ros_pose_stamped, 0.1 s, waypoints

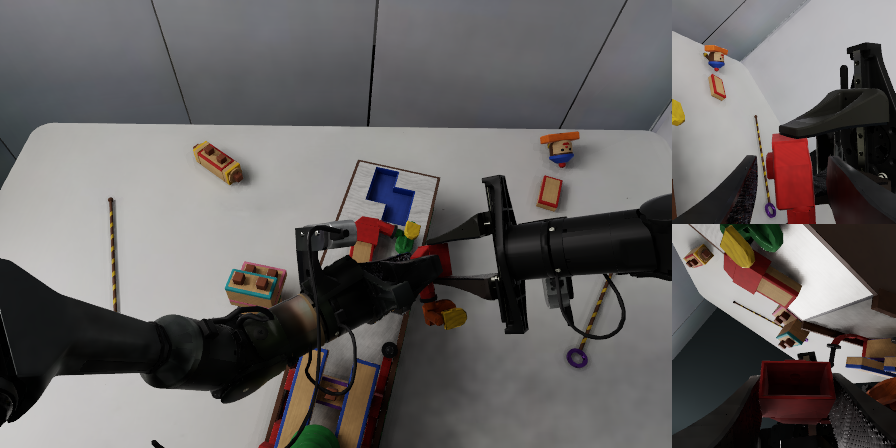R 258 -113 189, 21 81 -55, -84 -14 -53, 36. L 250 -81 190, 53 -84 -11, -44 -39 81, 39. Camera -35 5 665, 58 1 -81, 1 -100 0
right_pose: {position: {x: 0.2585, y: -0.1133, z: 0.1886}, orientation: {x: -0.741, y: 0.475, z: 0.146, w: 0.451}}
right_gripper: {position: 0.0365}
left_pose: {position: {x: 0.2500, y: -0.0813, z: 0.1895}, orientation: {x: 0.745, y: -0.021, z: 0.372, w: 0.553}}
left_gripper: {position: 0.0390}

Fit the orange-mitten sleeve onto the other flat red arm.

right_pose: {position: {x: 0.2584, y: -0.1132, z: 0.1886}, orientation: {x: -0.740, y: 0.481, z: 0.144, w: 0.449}}
right_gripper: {position: 0.0235}
left_pose: {position: {x: 0.2515, y: -0.0835, z: 0.1892}, orientation: {x: 0.747, y: -0.025, z: 0.372, w: 0.550}}
left_gripper: {position: 0.0382}
